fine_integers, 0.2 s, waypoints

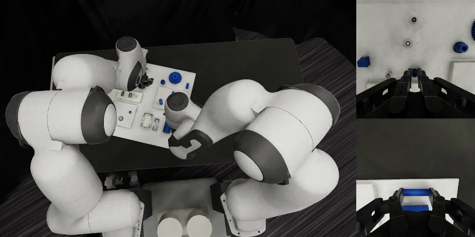R 302 -3 32, -1 2 -100, -94 33 1, 46. L 523 142 38, 0 0 -100, -31 -95 0, 11. Camera 20 7 1091, 30 -2 -95, -9 -100 -1
30185,-321,3211,-18173,25552,315,4583,52308,14193,3756,31000,-4977,8,1088

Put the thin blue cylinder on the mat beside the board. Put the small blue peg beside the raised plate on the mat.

29883,-2516,6064,-18400,25432,40,568,52237,18056,6700,30932,-5028,-105,8
